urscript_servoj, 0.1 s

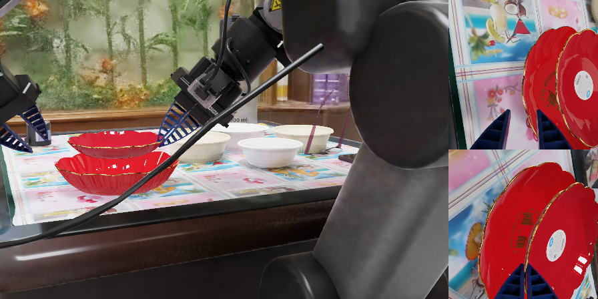R joints -28 -15 51 -102 157 -58 2, 322 141 84, 29 62 -73, 37 63 68, 2. L joints 4 44 15 -87 -92 -71 -65, 347 342 89, 43 -56 -71, -16 -82 56, 25. Camera -490 409 222, 89 -42 -18, -42 -91 0
servoj([-0.4863, -0.2577, 0.8922, -1.7887, 2.7471, -1.0068, 0.0283]) # right
rq_move(250) # right
servoj([0.0711, 0.7765, 0.2555, -1.5231, -1.6132, -1.2391, -1.1330]) # left
rq_move(193) # left

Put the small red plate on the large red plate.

servoj([-0.5188, -0.2379, 0.8987, -1.7300, 2.7246, -1.0257, 0.0206]) # right
rq_move(255) # right
rq_move(191) # left
